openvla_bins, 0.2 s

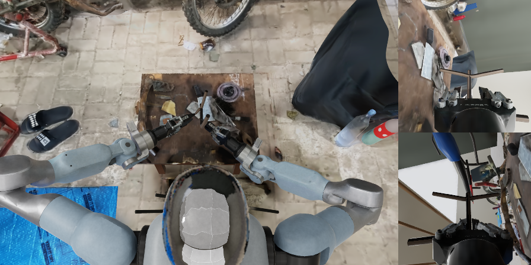R 15 -43 1141, -79 -61 7, -24 41 88, 12. L -30 -59 1135, 80 -43 41, 23 -41 -88, 40. Camera 1180, -2 -42 -91

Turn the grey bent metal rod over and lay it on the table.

128 128 128 128 128 128 0 142 121 135 128 127 129 80
